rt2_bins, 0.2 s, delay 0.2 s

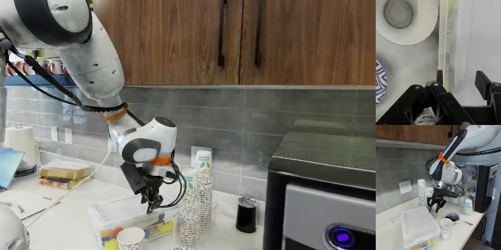R 512 119 169, 11 33 -94, 34 87 35, 48. Camera -68 -408 561, 84 52 -12, 53 -85 2

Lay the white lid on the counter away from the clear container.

0 128 128 128 128 128 127 120
